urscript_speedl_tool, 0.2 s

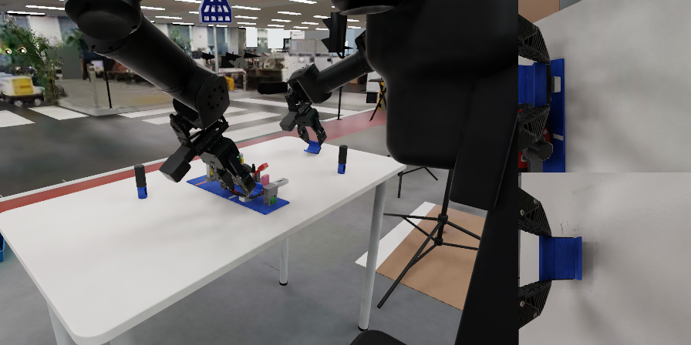R 228 364 1369, 35 86 38, -74 0 67, 54. L -44 338 802, 35 86 38, -72 -1 69, 54. Camera 403, 0 34 94, 100 0 0

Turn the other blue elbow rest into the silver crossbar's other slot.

speedl(in_tool([-0.022, -0.005, -0.069, -0.07, 0.12, -0.02]), a=5) # right
rq_move(222) # right
speedl(in_tool([0.000, 0.000, 0.000, 0.00, 0.00, 0.00]), a=5) # left
rq_move(220) # left
